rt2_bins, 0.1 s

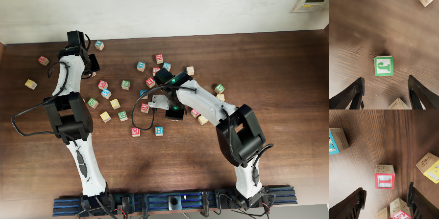R 335 -17 65, 1 0 -100, 98 -19 1, 56. L 554 346 66, 36 15 -92, 38 -92 0, 57. Camera 22 31 908, 36 -1 -93, -4 -100 -1

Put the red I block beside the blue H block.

0 128 128 124 128 128 128 112 128 128 128 128 128 128 110
